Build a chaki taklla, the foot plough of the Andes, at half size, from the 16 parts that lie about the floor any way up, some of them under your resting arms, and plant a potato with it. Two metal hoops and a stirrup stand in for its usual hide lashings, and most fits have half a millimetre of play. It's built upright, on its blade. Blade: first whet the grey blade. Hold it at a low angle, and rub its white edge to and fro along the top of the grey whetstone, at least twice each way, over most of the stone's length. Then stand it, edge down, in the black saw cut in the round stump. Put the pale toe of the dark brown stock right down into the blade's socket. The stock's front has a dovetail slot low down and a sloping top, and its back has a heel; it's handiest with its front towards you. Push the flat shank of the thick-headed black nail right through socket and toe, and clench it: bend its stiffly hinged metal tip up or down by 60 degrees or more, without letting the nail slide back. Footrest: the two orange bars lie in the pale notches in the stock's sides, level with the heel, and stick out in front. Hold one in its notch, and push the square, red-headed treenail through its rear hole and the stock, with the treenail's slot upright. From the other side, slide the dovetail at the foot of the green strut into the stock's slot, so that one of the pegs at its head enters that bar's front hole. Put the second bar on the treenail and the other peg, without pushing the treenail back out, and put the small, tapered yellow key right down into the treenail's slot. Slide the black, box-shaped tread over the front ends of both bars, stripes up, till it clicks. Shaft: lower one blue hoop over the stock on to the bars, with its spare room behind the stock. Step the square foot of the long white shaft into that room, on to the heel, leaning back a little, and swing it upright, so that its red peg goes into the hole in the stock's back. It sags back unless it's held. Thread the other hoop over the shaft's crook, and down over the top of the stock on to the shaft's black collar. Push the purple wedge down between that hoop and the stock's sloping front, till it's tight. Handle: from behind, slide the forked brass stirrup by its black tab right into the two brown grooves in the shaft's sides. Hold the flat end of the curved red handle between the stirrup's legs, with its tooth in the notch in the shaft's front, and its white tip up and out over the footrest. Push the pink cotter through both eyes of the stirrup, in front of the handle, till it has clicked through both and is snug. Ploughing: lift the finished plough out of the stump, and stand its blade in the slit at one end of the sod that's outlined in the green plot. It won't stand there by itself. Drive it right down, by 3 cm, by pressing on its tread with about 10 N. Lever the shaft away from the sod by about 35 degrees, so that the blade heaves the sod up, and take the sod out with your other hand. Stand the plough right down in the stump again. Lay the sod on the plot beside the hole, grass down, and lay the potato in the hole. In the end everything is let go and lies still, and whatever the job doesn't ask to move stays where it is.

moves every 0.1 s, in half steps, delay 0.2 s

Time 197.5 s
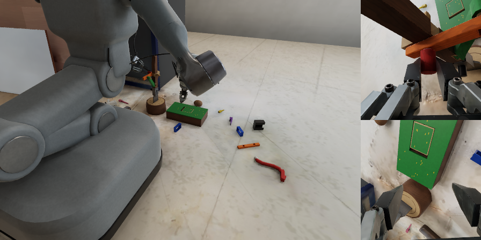C534 R503645514489585551491550414062e515556387 L456623565582557507461564433017e332515561

R562520467491500482500
R572526461490500478500
R546516476494500487500e500494496
R546516476494500487500e499494494
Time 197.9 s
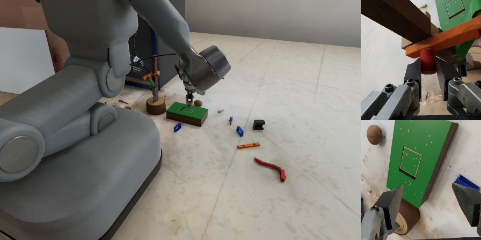C534 R513649508498589546497546411062e518553386 L456623565582557507461564433017e332515561

R560520467491500482500
R570524460490500478500
R545516474493502486500
R544516475494500487500
